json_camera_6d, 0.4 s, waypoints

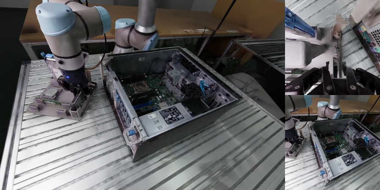R -259 5 515, -20 61 76, 98 20 9, 40. Camera 470, 15 -67 -73
{"arm": {"position": [-0.259, 0.005, 0.515], "rotation": [0.096, -0.764, 0.638, 0.975, 0.200, 0.093], "gripper": 0.040}}

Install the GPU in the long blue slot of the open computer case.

{"arm": {"position": [-0.259, 0.005, 0.515], "rotation": [0.098, -0.763, 0.639, 0.975, 0.202, 0.093], "gripper": 0.000}}
